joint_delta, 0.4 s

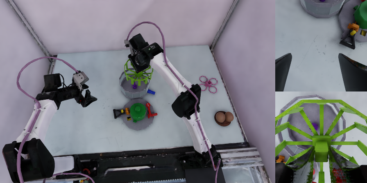R joints 32 136 144 -67 2 2, 468 -28 177, 47 24 -85, 48 -88 1, 20. L joints 5 81 58 -29 49 44, 344 225 177, 48 -72 -50, -83 -55 -1, 83. Camera -91 5 923, 49 -2 -87, -7 -100 -1

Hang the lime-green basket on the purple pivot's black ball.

R520561558485474471487 L500500500500500500501
